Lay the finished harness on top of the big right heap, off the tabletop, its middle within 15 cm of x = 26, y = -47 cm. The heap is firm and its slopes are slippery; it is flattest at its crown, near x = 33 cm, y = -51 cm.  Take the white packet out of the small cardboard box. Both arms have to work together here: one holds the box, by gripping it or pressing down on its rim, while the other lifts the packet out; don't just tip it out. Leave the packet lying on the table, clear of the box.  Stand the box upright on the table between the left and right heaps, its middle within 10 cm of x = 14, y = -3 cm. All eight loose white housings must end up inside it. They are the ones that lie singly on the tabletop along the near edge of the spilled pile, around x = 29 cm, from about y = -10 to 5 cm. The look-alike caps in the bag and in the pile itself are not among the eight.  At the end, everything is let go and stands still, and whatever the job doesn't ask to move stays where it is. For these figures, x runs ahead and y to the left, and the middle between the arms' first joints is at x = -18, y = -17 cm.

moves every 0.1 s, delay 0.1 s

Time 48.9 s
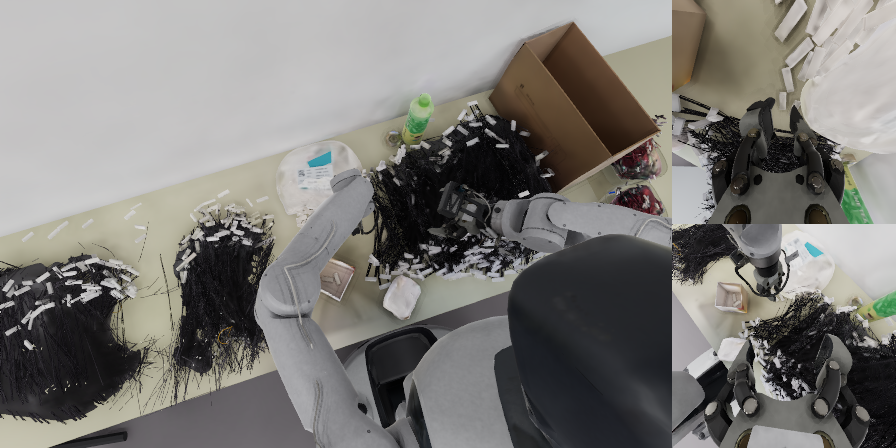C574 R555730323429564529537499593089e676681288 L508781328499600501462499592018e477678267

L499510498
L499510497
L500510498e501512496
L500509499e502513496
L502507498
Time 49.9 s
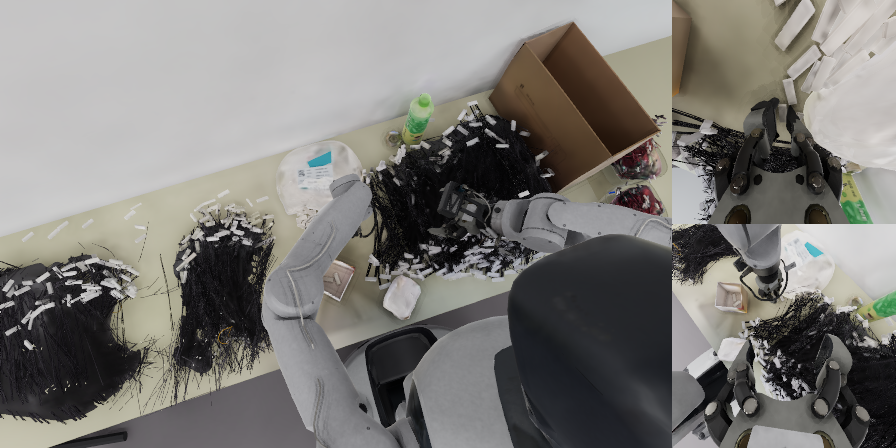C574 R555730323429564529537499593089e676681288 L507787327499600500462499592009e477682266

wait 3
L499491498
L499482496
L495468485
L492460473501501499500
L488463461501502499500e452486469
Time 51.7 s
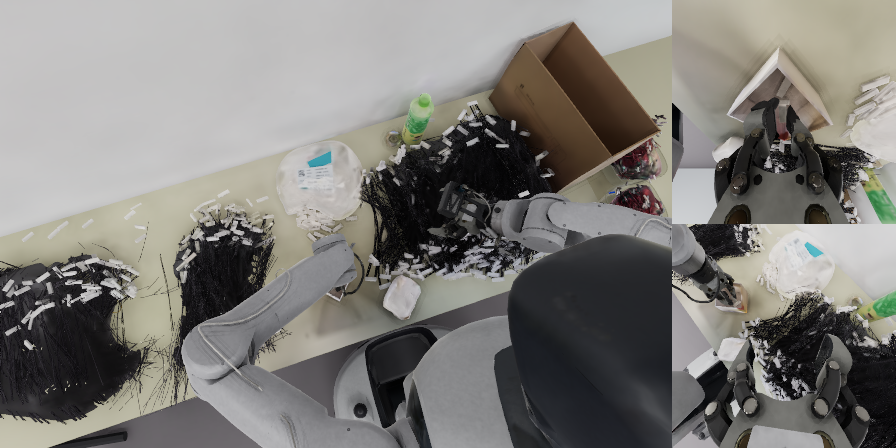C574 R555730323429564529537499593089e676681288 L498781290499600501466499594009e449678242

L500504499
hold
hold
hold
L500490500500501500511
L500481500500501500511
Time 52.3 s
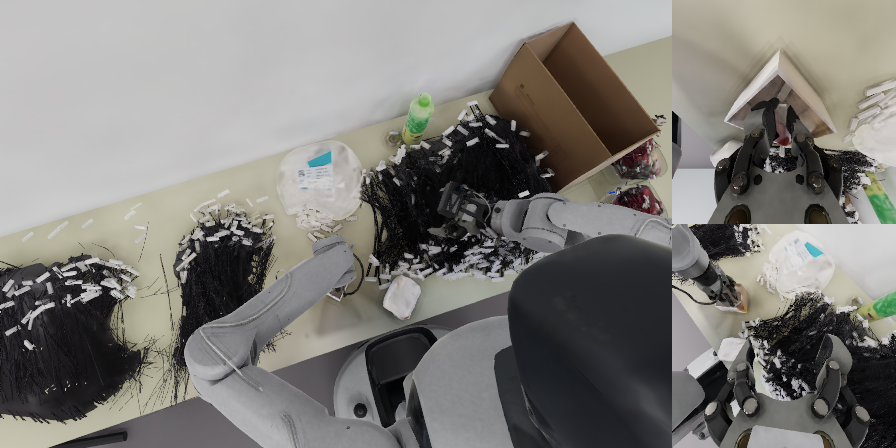C574 R555730323429564529537499593089e676681288 L498781290499600500467500594011e449678241

L502469509501502500507
L504461515
L508471533501505500500
L511485547501508500500
L514498555501507500500
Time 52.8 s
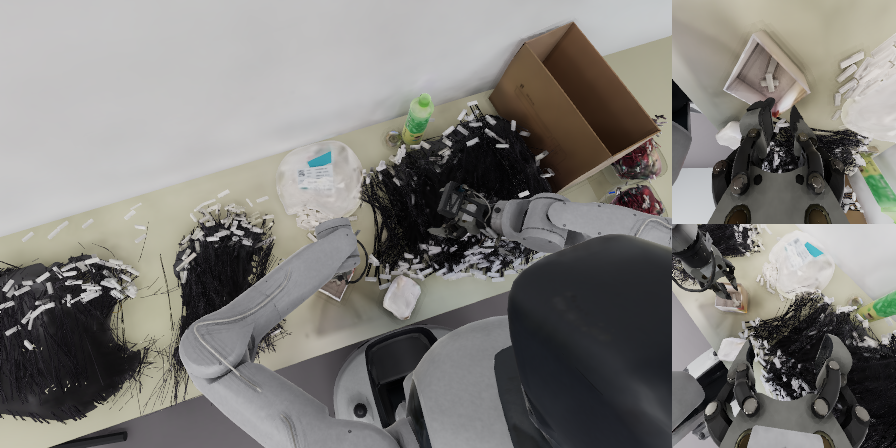C574 R555730323429564529537499593089e676681288 L501768301499600500475500597018e453675248

L515506557500506499500
L515514559500505500500
L515519562501504501500e555519536
L514522547e552518527
L511523533500500499500
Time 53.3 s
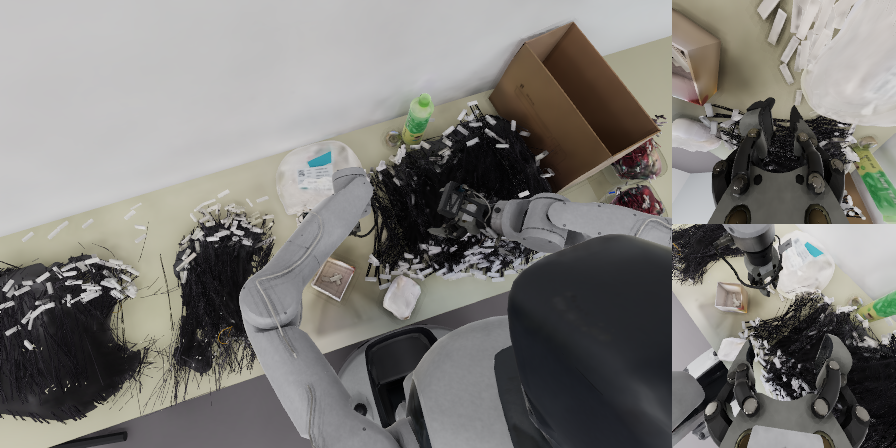C574 R555730323429564529537499593089e676681288 L509775330500600501484499599018e473680264

L503519516
L500514504
L499508499
L500503499
hold
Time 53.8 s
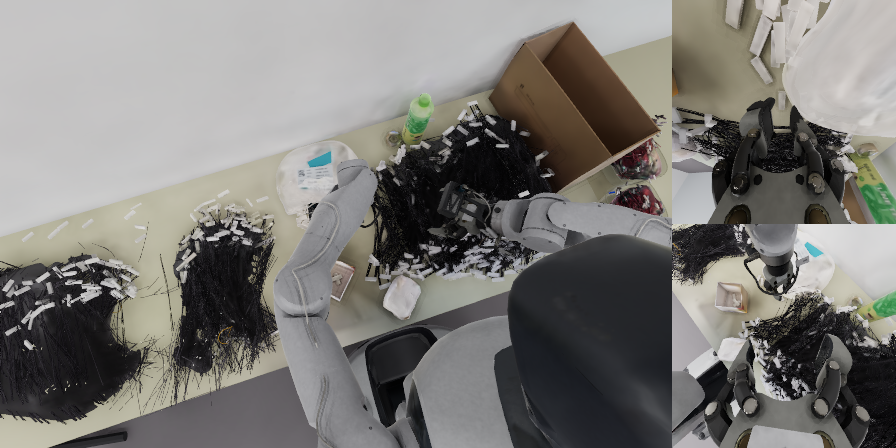C574 R555730323429564529537499593089e676681288 L509781334500600501484499599018e483684268

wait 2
L500504499500502500500
L500507499500503500500
L500509499
L500509499
L500509499
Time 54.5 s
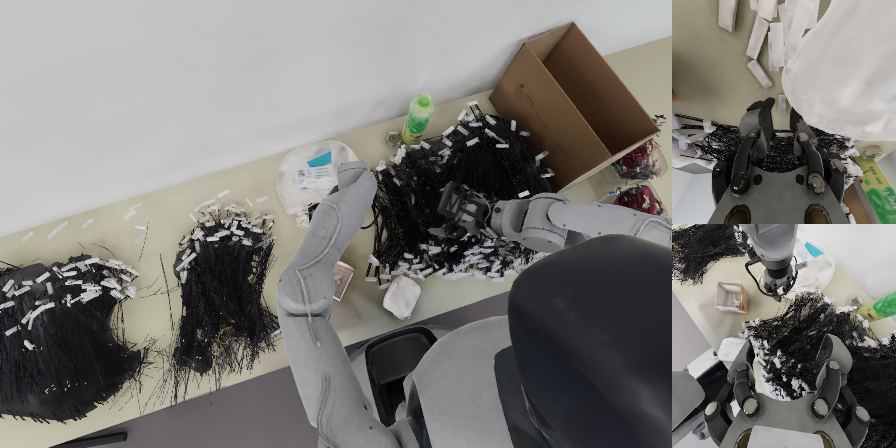C574 R555730323429564529537499593089e676681288 L510784334500600501487499599018e485685268

L500509499e508498504
L500506499e506496504
L497502501
L499500502500500501488
L500499502500500500488
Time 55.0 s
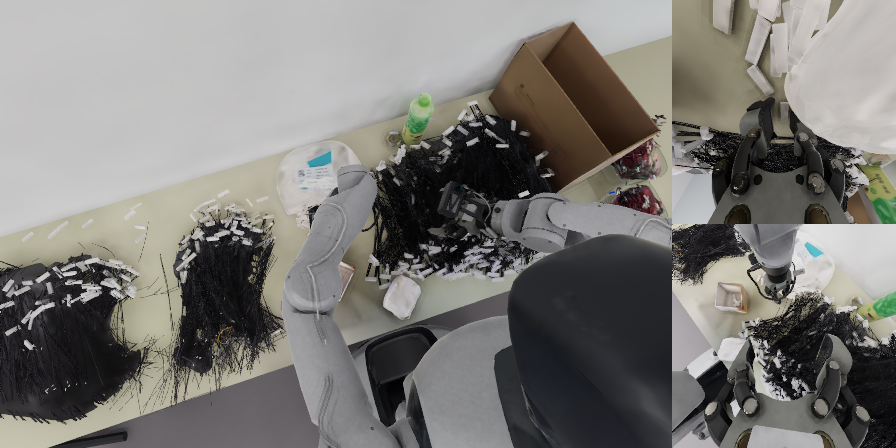C574 R555730323429564529537499593089e676681288 L510787333500600500487500599013e486685268

L500499501500500500494
hold
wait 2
L499489498
L498479496
L494469479501503499500
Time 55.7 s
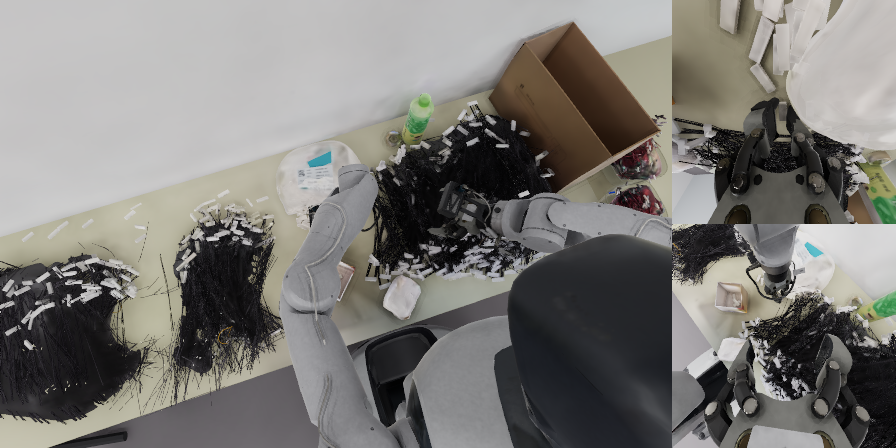C574 R555730323429564529537499593089e676681288 L509783332499600500487500599009e480682266

L490465462501505499500
L485468447500507499500
L485471441500509499500
L483481438499510500500
L483488441500511500500
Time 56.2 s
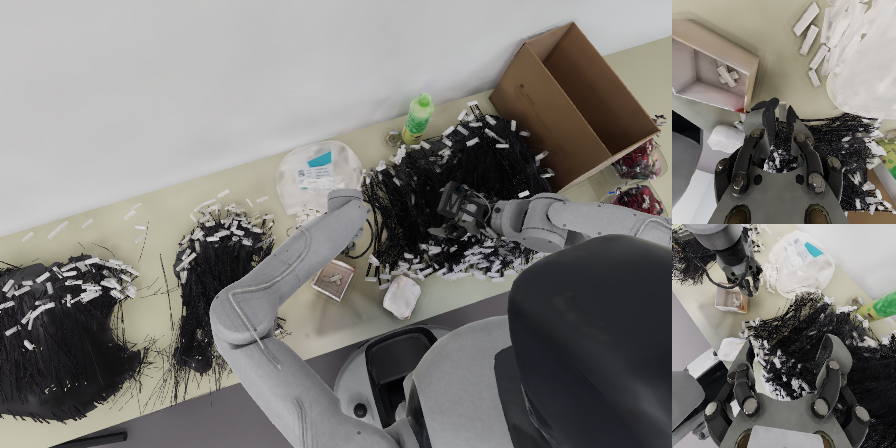C574 R555730323429564529537499593089e676681288 L502769306500600500500500600009e457672254

L486500448500511500500
L489510454500510500500
L494524470499506499500
L498535483e502511500
L499530493e506509507
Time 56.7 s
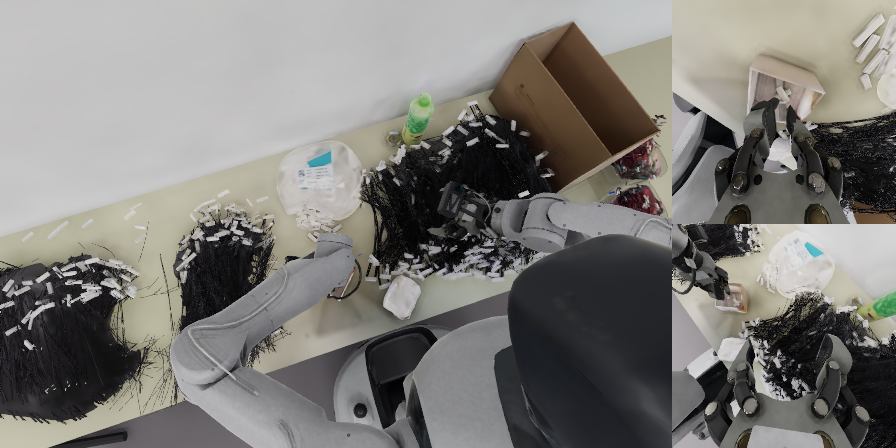C574 R555730323429564529537499593089e676681288 L496776289500600501513499599009e447671242

L500522496
L501511500
L501504499
hold
hold
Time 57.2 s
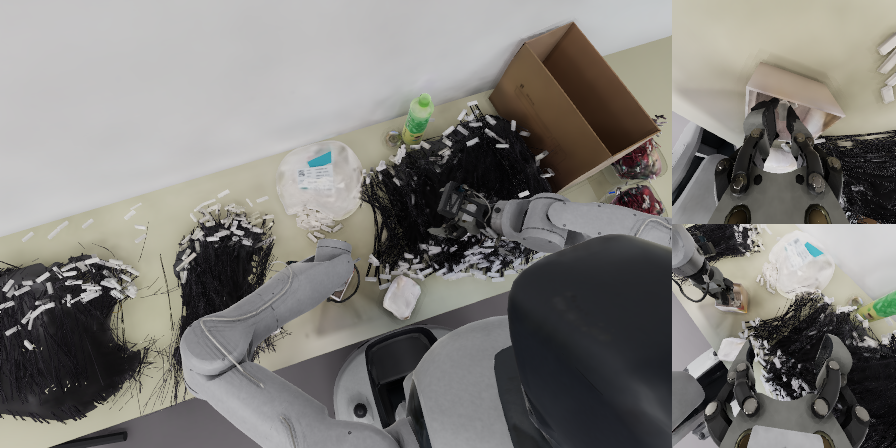C574 R555730323429564529537499593089e676681288 L496781288500600500514500599009e448673243

L501491500500500500511
L501481500500500500511
L499469509501501500507
L496462517501503500500
L492473538501505500500
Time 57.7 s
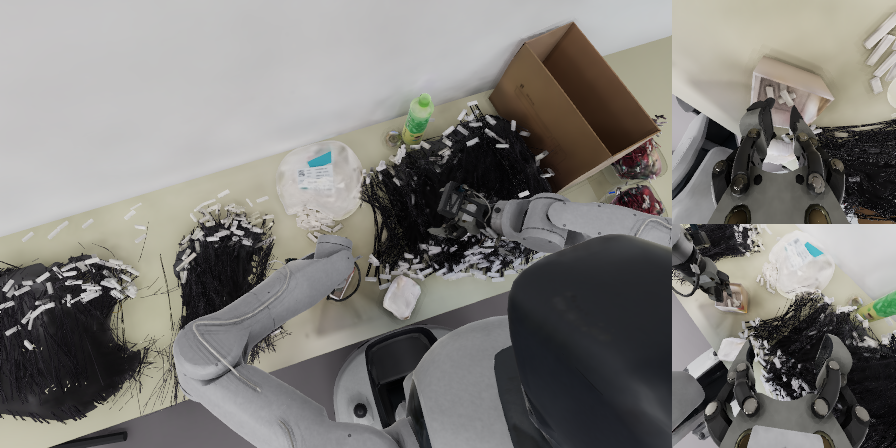C574 R555730323429564529537499593089e676681288 L496771290500600500516500599018e449669245

L488487553501507500500
L487503556501507500500e523496532
L488514554501506500500e528501534
L487525541500505502500
L491532530500502501500
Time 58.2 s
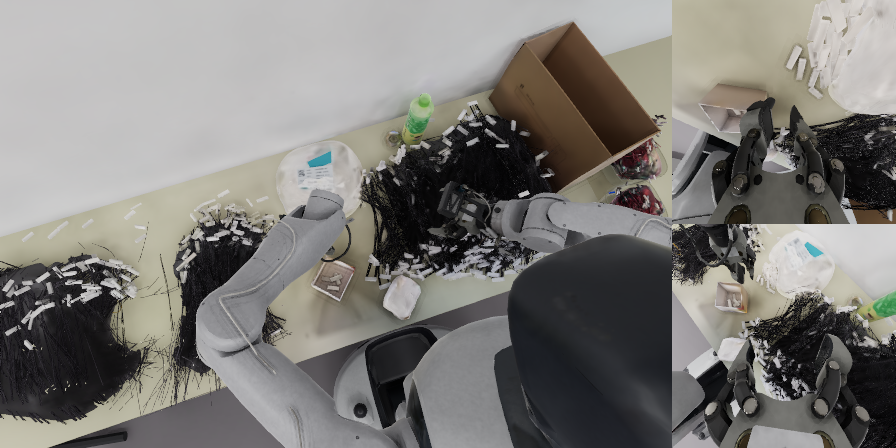C574 R555730323429564529537499593089e676681288 L490773316500600501528499596018e457667255

L497527512
L499517502e512499511
L501508499e507493508
L497501500
L499499501
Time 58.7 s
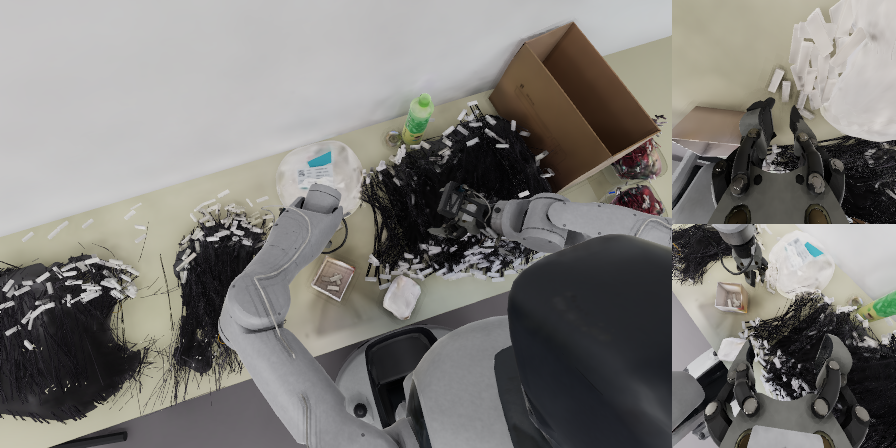C574 R555730323429564529537499593089e676681288 L489781319500600500528500596018e464671261

hold
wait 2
L499503502500506500500
L498507503500511500500
L497505502500506501500
L496505502e509492508
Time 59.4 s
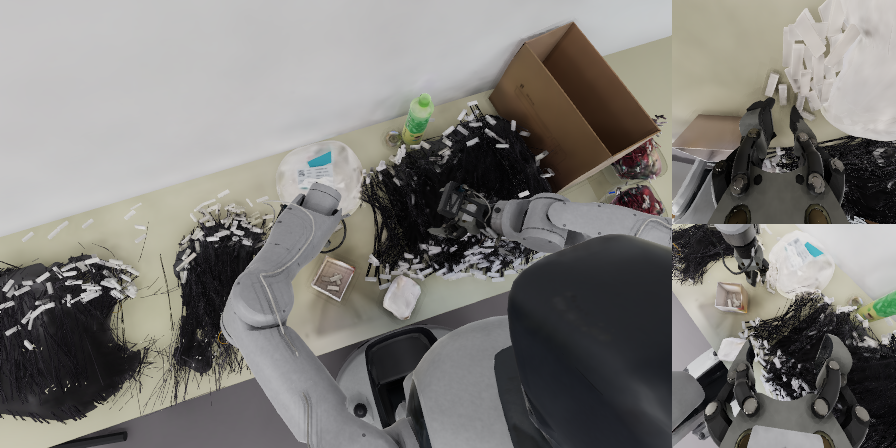C574 R555730323429564529537499593089e676681288 L488783319500600500537500593018e466670262

L497507503e511492510
L495504502
L497505500
L500507500
L500507499e508498505
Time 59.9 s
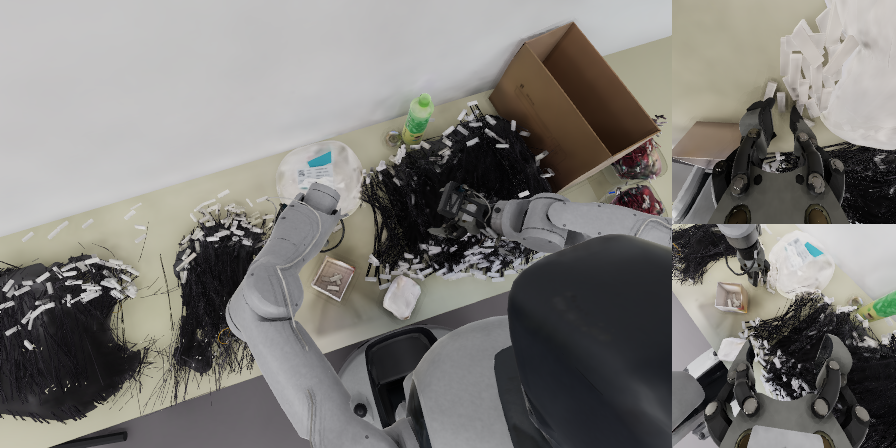C574 R555730323429564529537499593089e676681288 L487786320500600501537500593018e469669265

L500505499e508495506
L498501500500501501488
L498499501500500500488
L500500500500500500494
Le503496502
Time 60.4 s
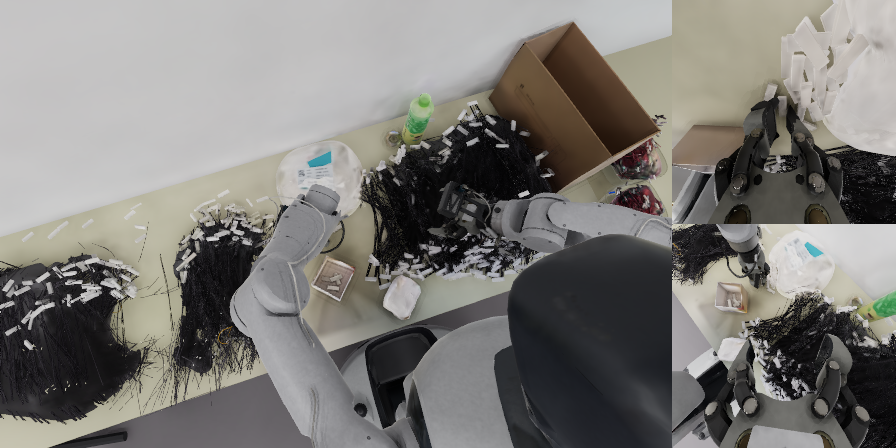C574 R555730323429564529537499593089e676681288 L487787320500600500537500593009e471668266

Le503496502
hold
hold
hold
hold
hold
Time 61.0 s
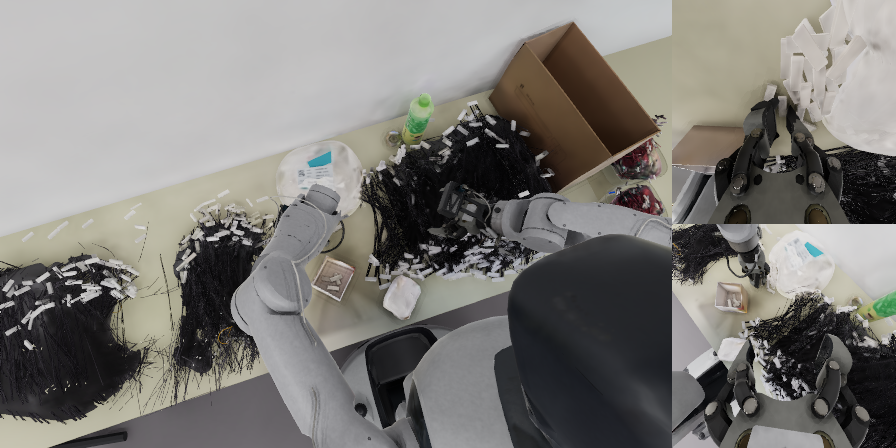C574 R555730323429564529537499593089e676681288 L487787320500600500537500593009e471667267

hold
L501489499
L502478497
L503461487
L506451476
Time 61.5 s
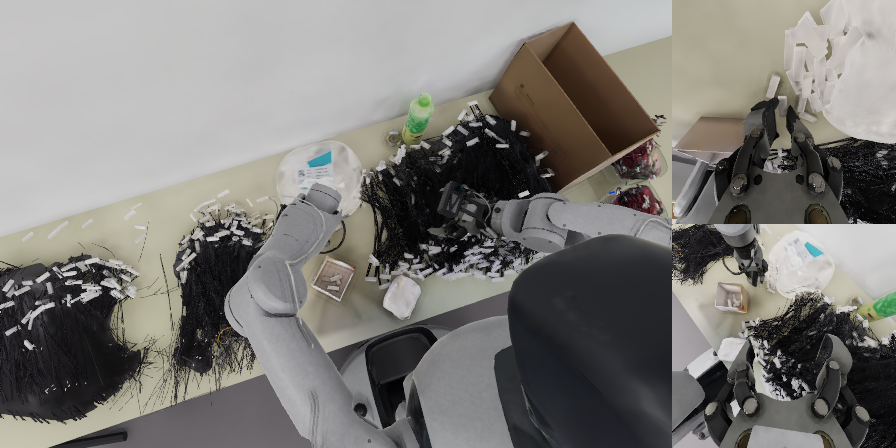C574 R555730323429564529537499593089e676681288 L488779317499600500537500593009e468661265

L512461461
L516475449501501499500e479466479
L516495447e486481485
L510507453
L506524470
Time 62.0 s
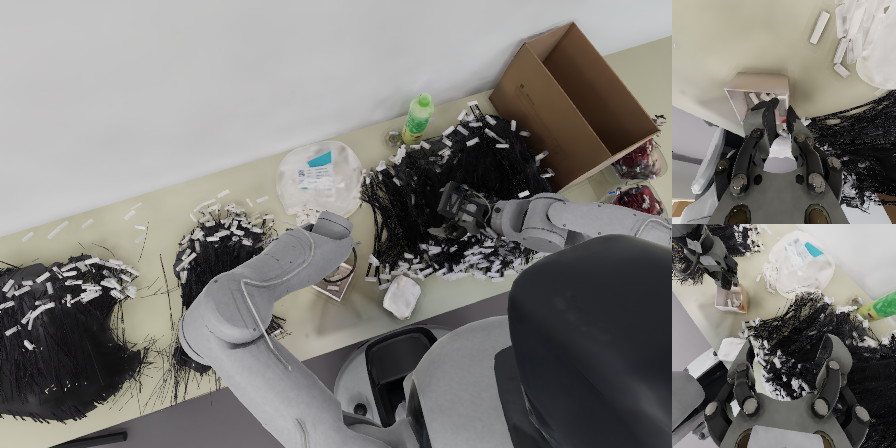C574 R555730323429564529537499593089e676681288 L495769295500600502538498593009e458649257

L503534485
L500530494
L500522496
L499512499
L499505499
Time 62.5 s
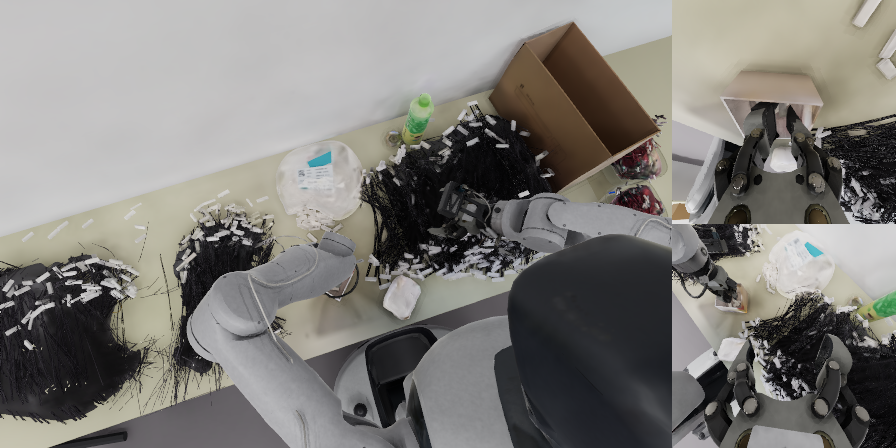C574 R555730323429564529537499593089e676681288 L496781291500600501538499593009e459655258

hold
hold
hold
L500490501500501500510
L500480501500501500510
L498469510500500500507
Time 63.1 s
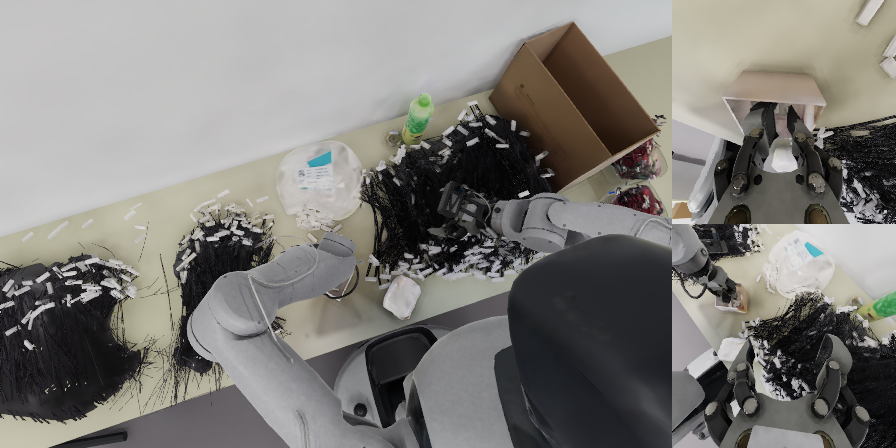C574 R555730323429564529537499593089e676681288 L496778291500600500539499592016e459654259

L496462518
L493473540
L490488555
L488505559
L489516555
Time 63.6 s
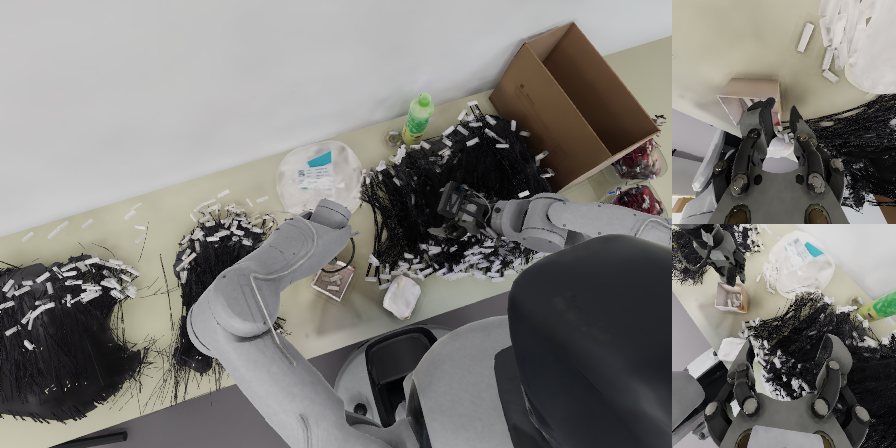C574 R555730323429564529537499593089e676681288 L492769311501600500539499592017e463651261

L491526542
L492531534
L496526516e524521513
L498517503e515509508
L498507499
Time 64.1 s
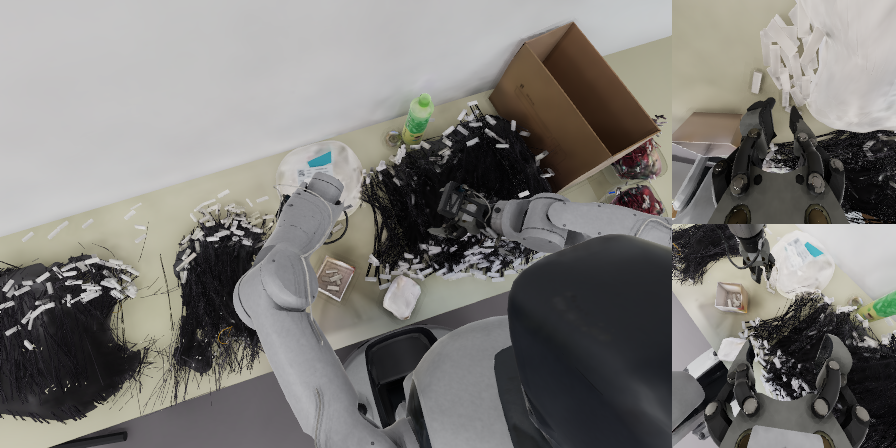C574 R555730323429564529537499593089e676681288 L490780325500600501539499592017e474662269

L499502499
hold
hold
L500503499500501500500
L499506498
L499507497
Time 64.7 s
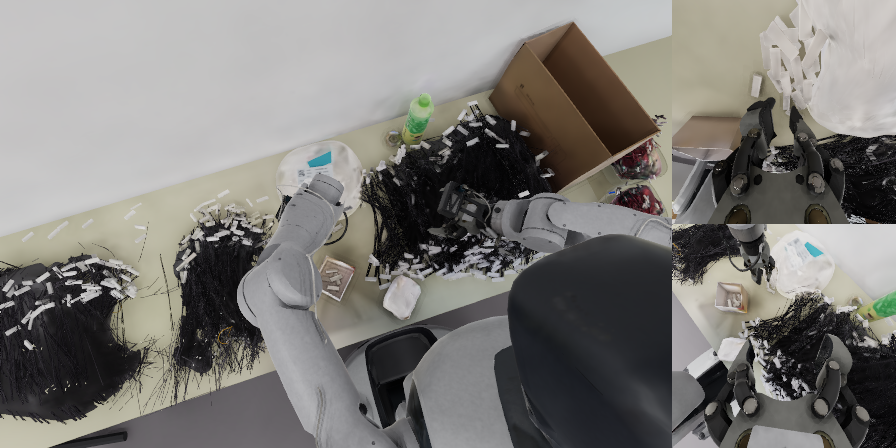C574 R555730323429564529537499593089e676681288 L490782324500600501539499592017e476663270

L499504498
L499504499e507498503
L499506499e508499504
L498504499
L499503500
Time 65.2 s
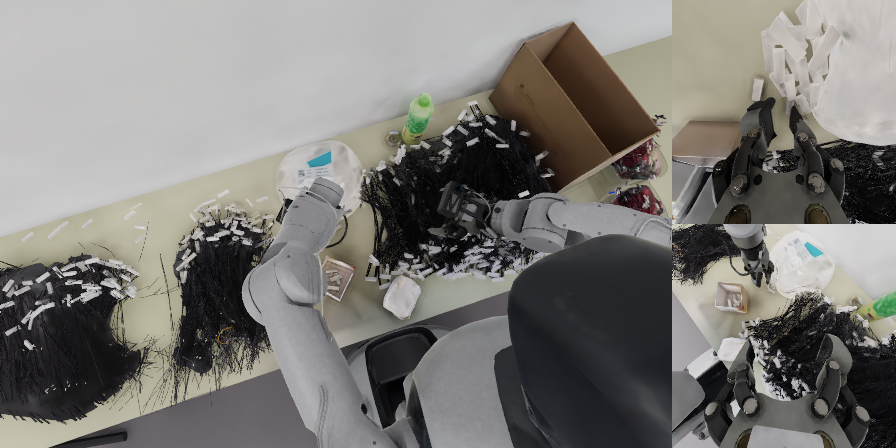C574 R555730323429564529537499593089e676681288 L489784323500600501540499592017e478664271

L500505500
L500506499
L499506499
L499505500
L500500500
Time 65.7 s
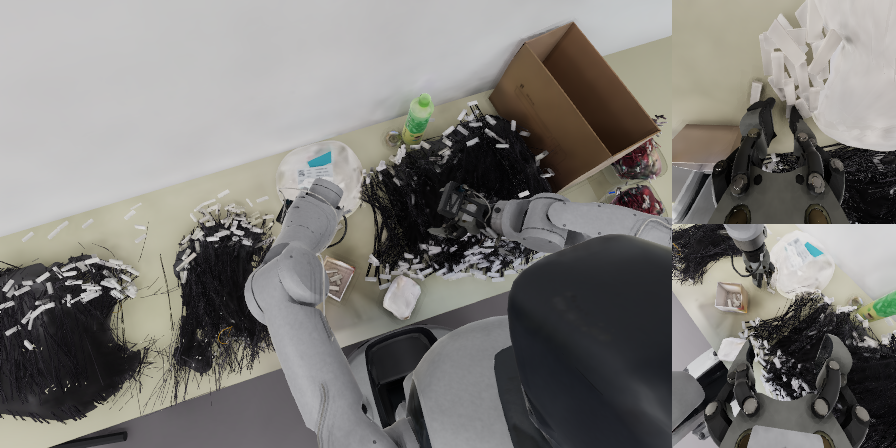C574 R555730323429564529537499593089e676681288 L489786324501600501539499592017e478665271

L500500500
hold
hold
L500502499
L500503499
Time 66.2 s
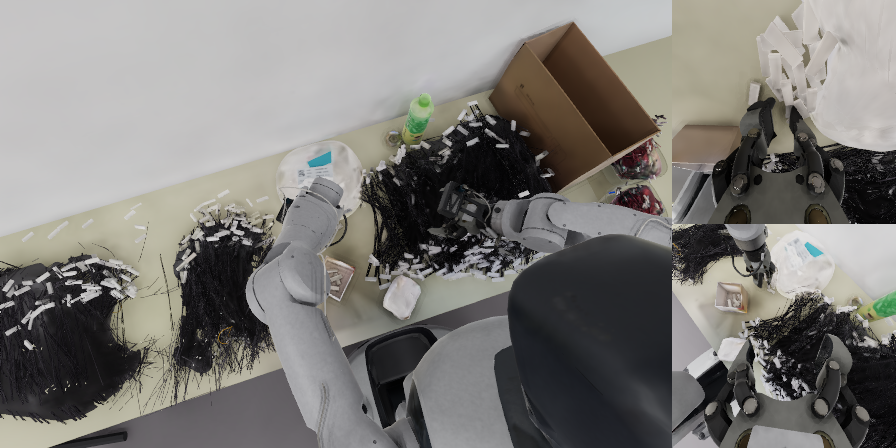C574 R555730323429564529537499593089e676681288 L489786324500600501539499592017e478665271

L498503495
L497503492
L495502488
L494502486
L496500491
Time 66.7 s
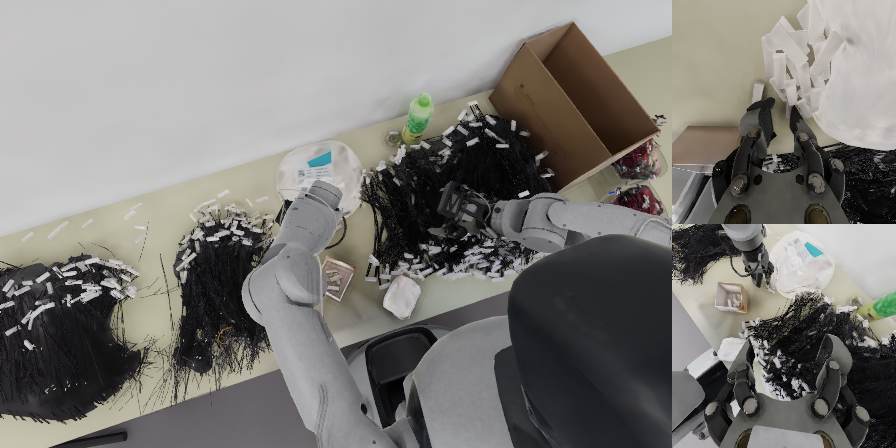C574 R555730323429564529537499593089e676681288 L489786322501600502540498592018e477664271

L498497496
L501496503e507495504
L503496509e511497505
L502497509
L499498503
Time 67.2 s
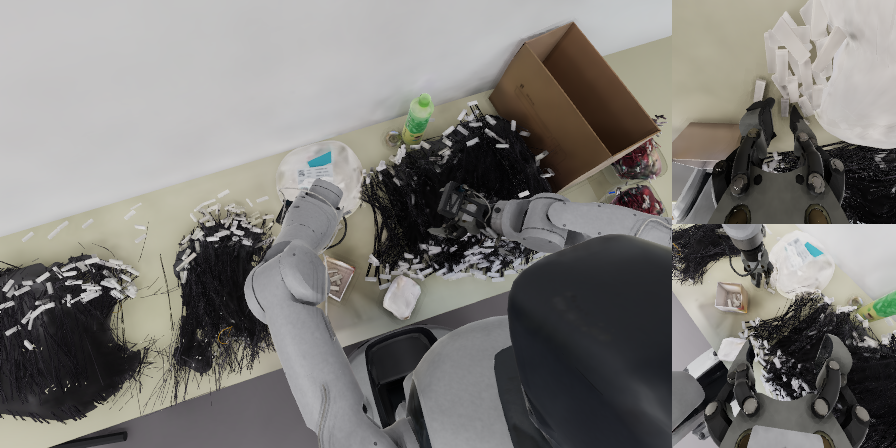C574 R555730323429564529537499593089e676681288 L489785324500600501540499592018e479663271

hold
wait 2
L500499498
L500500497
L499504498
L499507500
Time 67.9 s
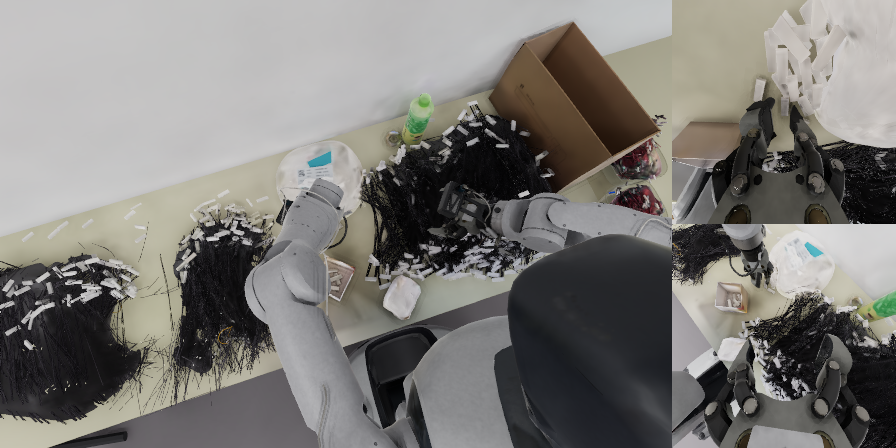C574 R555730323429564529537499593089e676681288 L489785323500600500540499592018e479663271

L499507500
L500505500
L500502500501500500488
L500500500500500500488
L500500500500500500494e504497502
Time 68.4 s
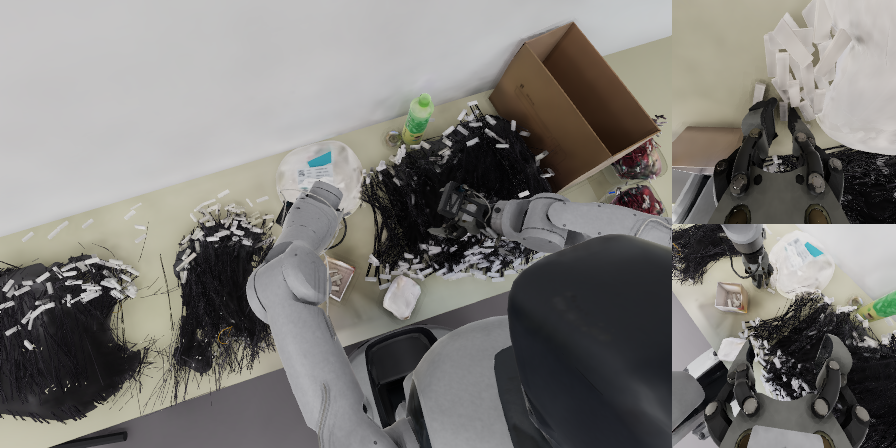C574 R555730323429564529537499593089e676681288 L489787322500600500539499592009e479664271

Le504497502
hold
hold
hold
hold
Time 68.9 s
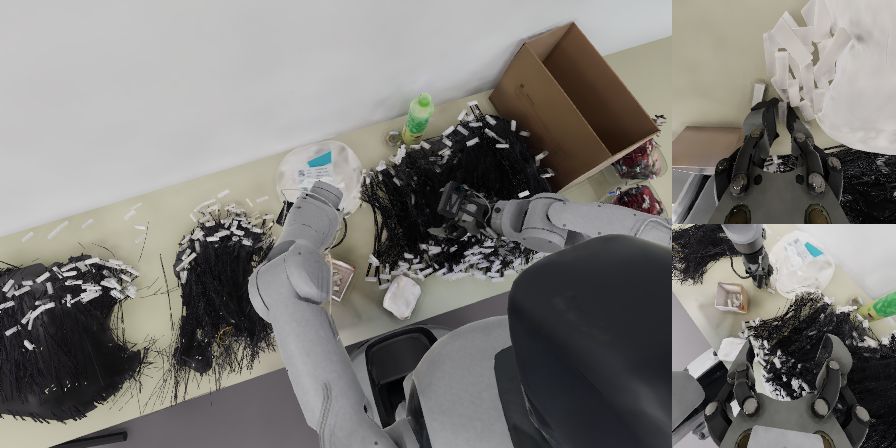C574 R555730323429564529537499593089e676681288 L489787323500600501539499592009e479663271

hold
L501492499
L501483497
L502469487500501500500
L505460475500502500500
L509462464501504499500
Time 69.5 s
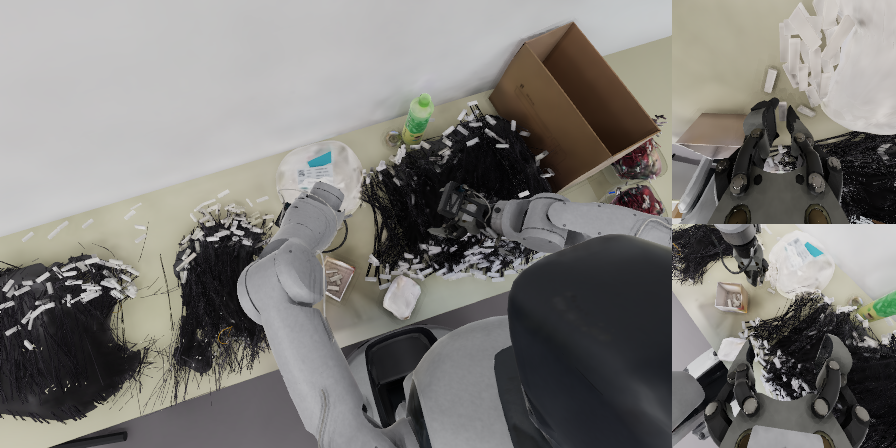C574 R555730323429564529537499593089e676681288 L490777316500600500541500591009e475653269

L511468457501505499500
L512481449500505500500
L512490446500506500500e477484480
L511503451499505499500e480498485
L510511463499503499500
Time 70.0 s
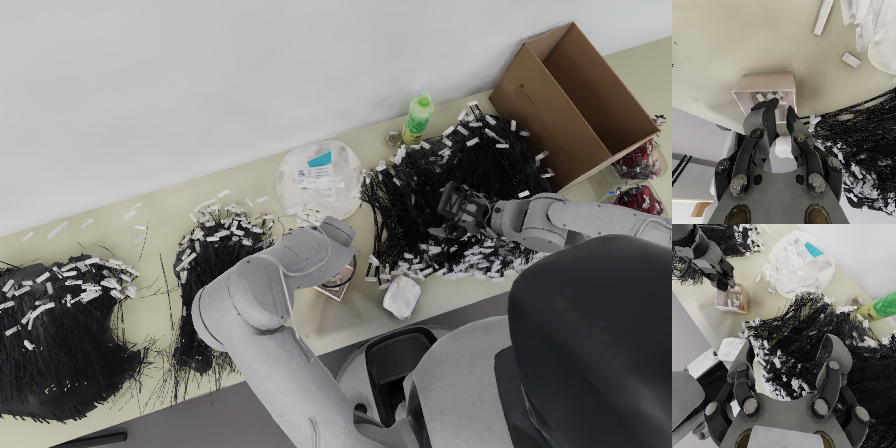C574 R555730323429564529537499593089e676681288 L496769292500600502549498587009e466641262

L505522478
L502531489
L500527496
L500519498e498518502
L500509500e497510499
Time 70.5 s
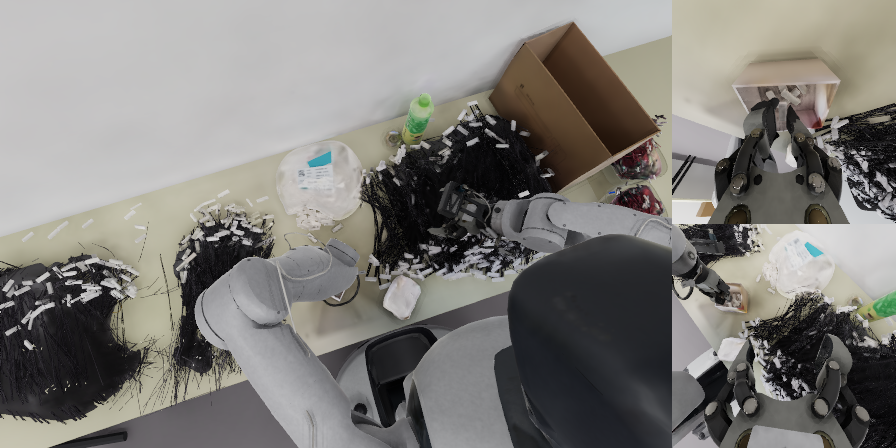C574 R555730323429564529537499593089e676681288 L497780286500600500551500586009e465647263

L500503500
hold
hold
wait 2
L500490501500501500508
L500480501500501500508
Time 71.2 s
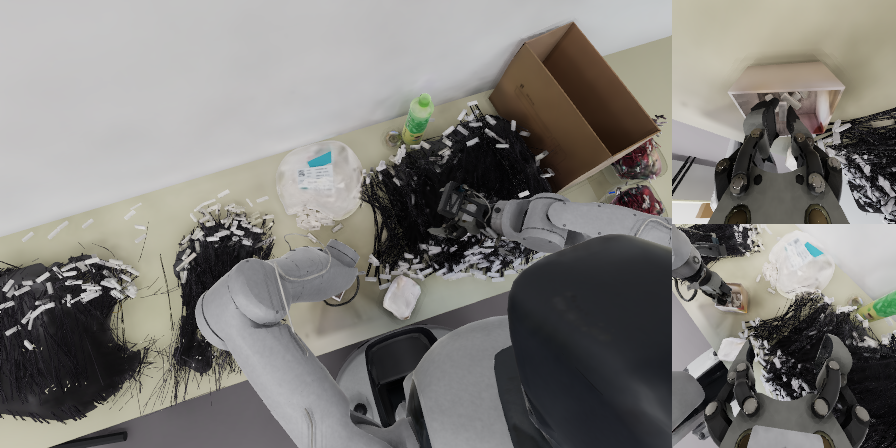C574 R555730323429564529537499593089e676681288 L497780286500600500551500586010e464647262

L496470511501502499505
L491465519501504499500
L480477539502508500500
L474491552501511501500
L471507555501509501500e509519512
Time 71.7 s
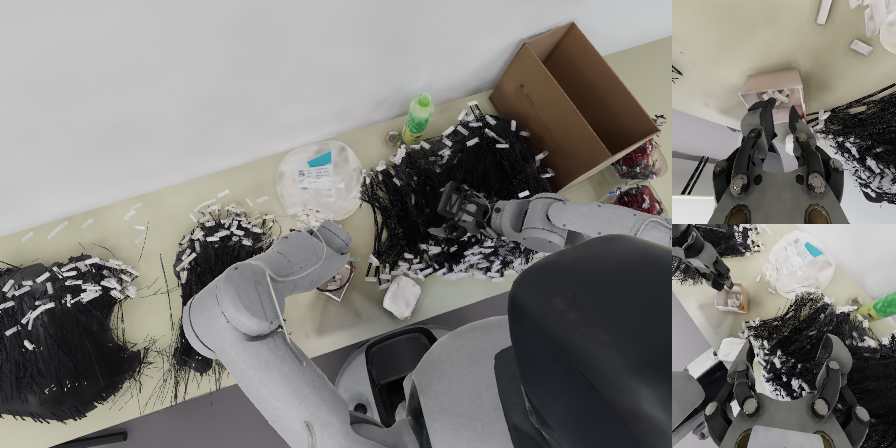C574 R555730323429564529537499593089e676681288 L490768300501600500561499579015e465643261

L473518551501508501500e511531515
L478527539500506501500
L484531533500504500500
L491525516
L496517504
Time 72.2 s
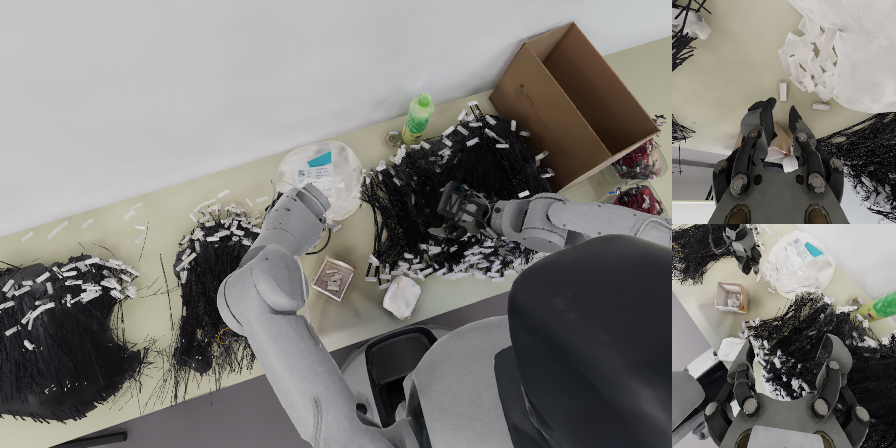C574 R555730323429564529537499593089e676681288 L480780319501600501568499573015e471655267

L501508499
L501503499
hold
hold
L501504500
L501507500500499500500
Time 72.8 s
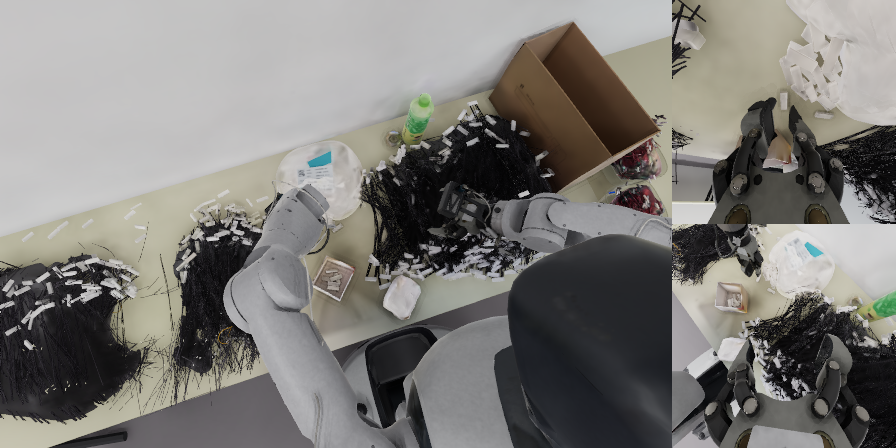C574 R555730323429564529537499593089e676681288 L480782319501600501568499573015e472659268

L501509499
L501509500
L502509500
L502509500
L501507500
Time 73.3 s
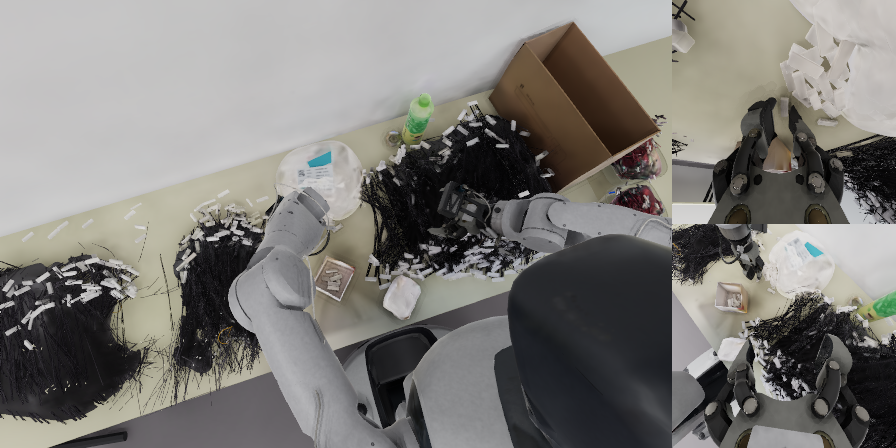C574 R555730323429564529537499593089e676681288 L480786318501600500567499574015e473662268

L501504501
L501501501500500500491
L501500500500500500491
hold
hold
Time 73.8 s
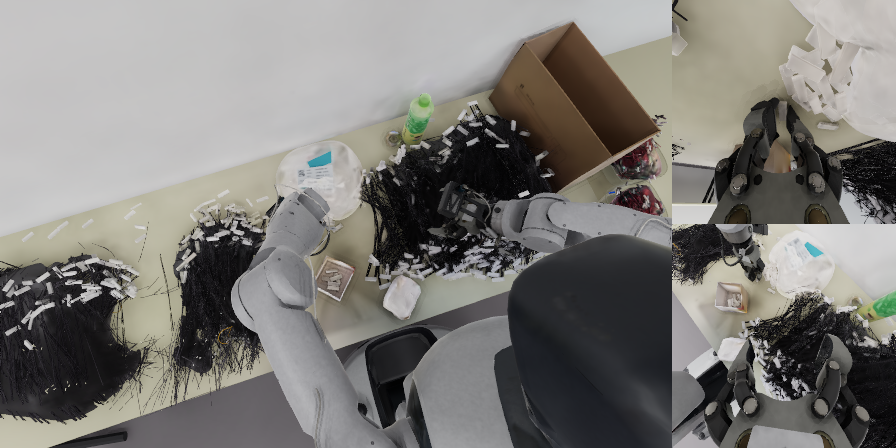C574 R555730323429564529537499593089e676681288 L480787319501600501567499574009e473662268

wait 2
L502492499
L503483497
L508468489501501500500
L514459481501502500500
L522462472500504499500
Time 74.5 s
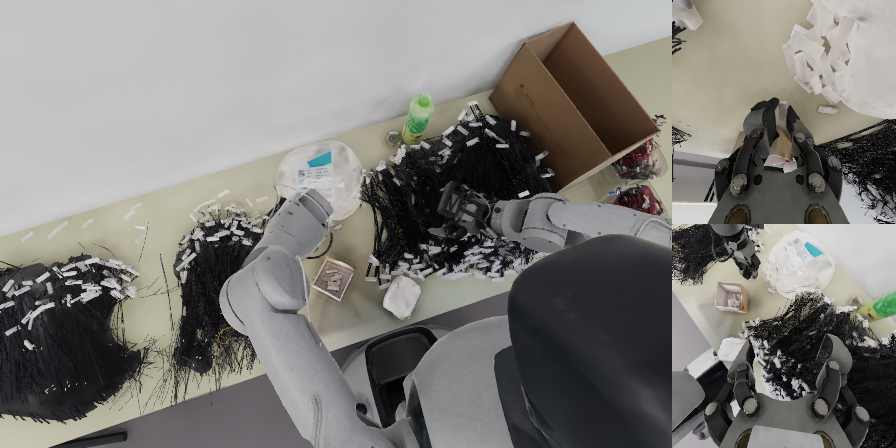C574 R555730323429564529537499593089e676681288 L483777313500600501568500573009e469653266

L526468466500505499500e481470482
L531481458500505499500e482482483
L534490456500505499500
L529504461499505499500
L522513471500504499500
